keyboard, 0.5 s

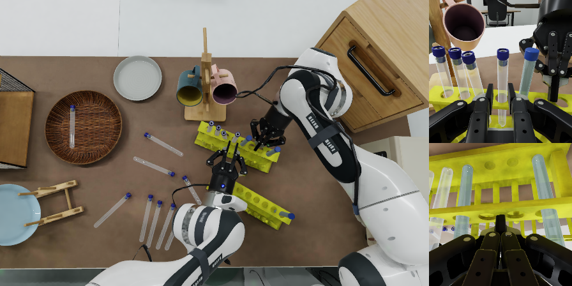R 162 793 116, -36 73 -58, 85 0 -53, 0. L 78 772 116, 28 25 93, 96 0 -29, 22. Camera 897, 2 99 16, 100 -2 0

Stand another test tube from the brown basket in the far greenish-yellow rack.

R> a1 r13 q1 j1 x1 L> a57 r4 s20 k9 q7 l2 x1
